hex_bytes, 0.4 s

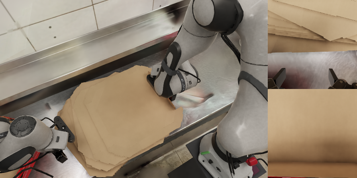R 162 978 492, -4 100 -5, -49 3 87, 88. L -335 914 183, -2 100 0, 66 1 -75, 88. Camera 988, 0 88 47, 100 0 0

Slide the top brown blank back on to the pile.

87E7FF8188047C28110007D780C9307F080880D026
